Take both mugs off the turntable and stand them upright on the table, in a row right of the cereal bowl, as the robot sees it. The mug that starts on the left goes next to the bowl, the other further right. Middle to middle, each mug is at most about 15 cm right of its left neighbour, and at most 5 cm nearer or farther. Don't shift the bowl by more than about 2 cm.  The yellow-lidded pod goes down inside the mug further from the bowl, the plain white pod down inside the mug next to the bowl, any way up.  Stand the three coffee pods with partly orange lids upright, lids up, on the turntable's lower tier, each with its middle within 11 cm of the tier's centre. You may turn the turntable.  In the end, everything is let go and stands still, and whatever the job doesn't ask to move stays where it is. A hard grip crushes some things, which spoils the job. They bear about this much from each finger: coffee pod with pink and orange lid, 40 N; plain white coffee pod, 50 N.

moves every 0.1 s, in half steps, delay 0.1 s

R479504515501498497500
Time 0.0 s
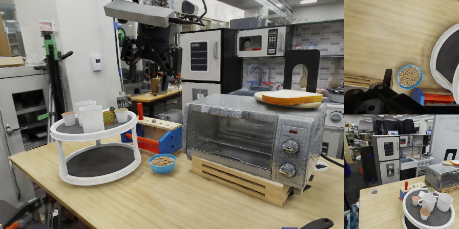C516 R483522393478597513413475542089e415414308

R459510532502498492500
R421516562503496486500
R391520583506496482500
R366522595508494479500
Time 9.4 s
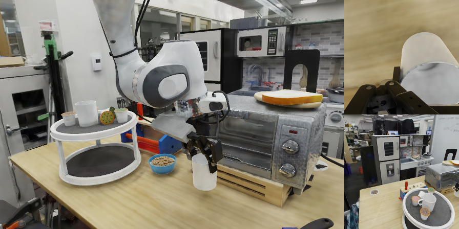C516 R518584399515598510441500581072e451432351

R520552502504496495490
R516530500504496495490
R513514499502498496490
R512504497501498495490
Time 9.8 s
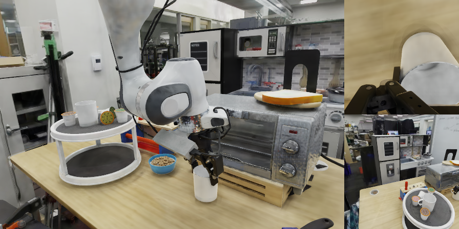C516 R519592399515598511441500581072e457438354

R511500498501498495490
R510498497501496495490
R509500495501496495490
R507500496
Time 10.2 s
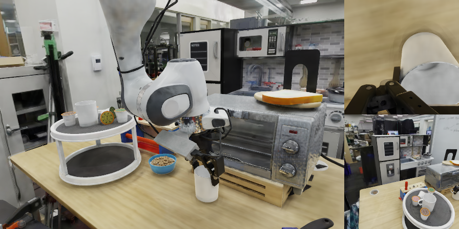C516 R520592400516598512441500581072e458439355

R502502496
hold
R496500498
R496500498
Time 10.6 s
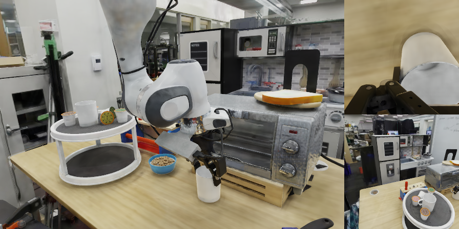C516 R521593399517598513440500580072e458439355

R496498498
R498498497
R498498497
hold
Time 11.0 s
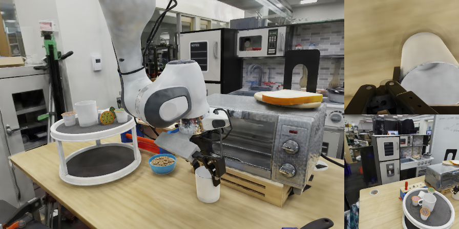C516 R521593399517598512440500580072e458439355

hold
hold
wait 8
R500496500500502500517
R500498500500502500517
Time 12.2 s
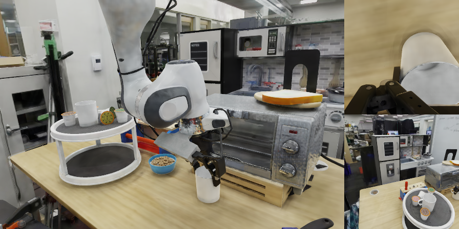C516 R521593399517598512440500580072e458439355

R500498500500502500517
R497500499501500502509
hold
hold
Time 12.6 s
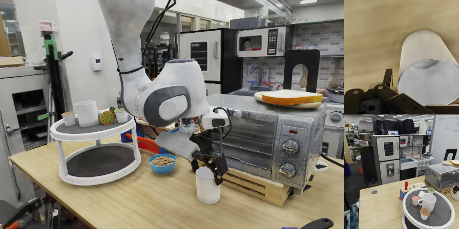C516 R521592399517598512440501580089e457439355

hold
hold
hold
hold
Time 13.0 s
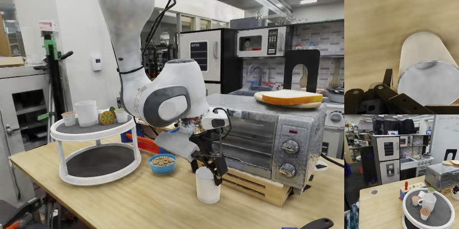C516 R520592399517598512440500580089e458439355

hold
hold
hold
hold
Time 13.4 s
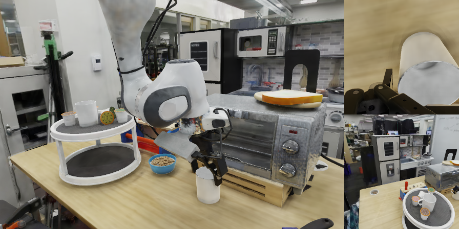C516 R520592399517598513440500580089e458439354

R501472502
R503444501
R490396503
R477358505497494499500
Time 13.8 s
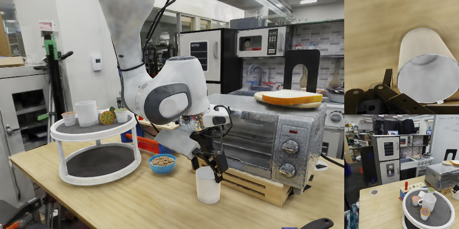C516 R521589400517598514440499580089e456437353

R435342521497484499500
R398340536500476500500
R362362551502470499500
R344382555502468499500
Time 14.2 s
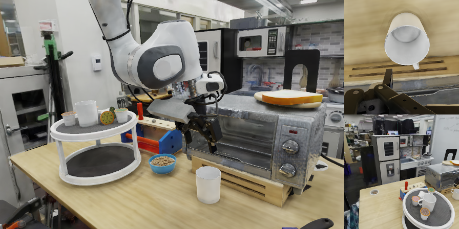C516 R515568406517597516433499574089e442425345

R338398556502466499500
R339404558502466499500
R341408562502464499500
R342410563503464498500
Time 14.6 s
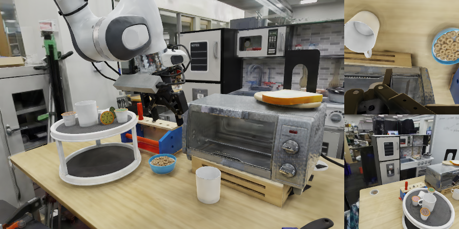C516 R489551418513597521418499558089e426417334

R341416566503464498500
R342424568503464498500
R339434570503462498500
R338444575503462498500
